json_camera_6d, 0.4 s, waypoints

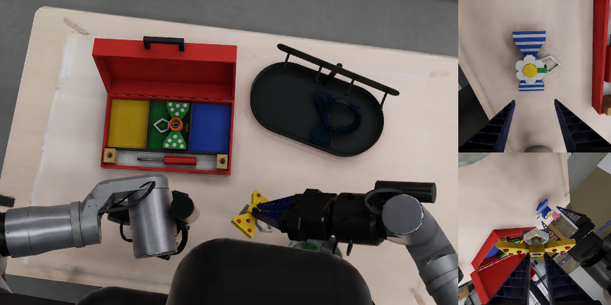R 57 112 1083, -83 4 55, -46 50 -73, 22. L -105 150 1143, 1 18 98, 28 -95 17, 62. Camera 1222, 0 -18 -98
{"right": {"position": [0.057, 0.112, 1.083], "rotation": [0.308, 0.863, 0.400, -0.462, 0.503, -0.730], "gripper": 0.022}, "left": {"position": [-0.105, 0.150, 1.143], "rotation": [-0.961, -0.271, 0.055, 0.276, -0.945, 0.173], "gripper": 0.062}}

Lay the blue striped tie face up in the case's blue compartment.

{"right": {"position": [0.060, 0.113, 1.113], "rotation": [0.583, 0.578, 0.571, -0.331, 0.811, -0.483], "gripper": 0.000}, "left": {"position": [-0.105, 0.150, 1.143], "rotation": [-0.961, -0.271, 0.054, 0.276, -0.945, 0.173], "gripper": 0.062}}
